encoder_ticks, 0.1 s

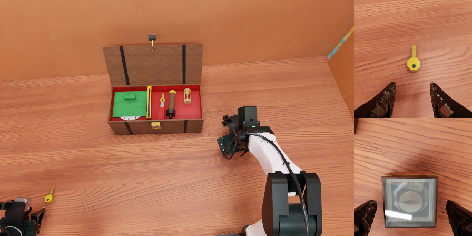R joints -4 99 58 -34 -5 -20, 347 -264 48, 26 7 -96, 27 -96 0, 84. L joints 75 85 40 -41 40 84, 163 442 66, 64 -11 -76, -17 -99 0, 48. Camera 62 -36 909, 43 -3 -90, -9 -100 -1
1997,3179,2703,1660,1988,1821,84,2900,3017,2504,1583,2505,3001,48

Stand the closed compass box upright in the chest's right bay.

1997,3186,2701,1666,1981,1817,84,2900,3017,2504,1583,2505,3001,48
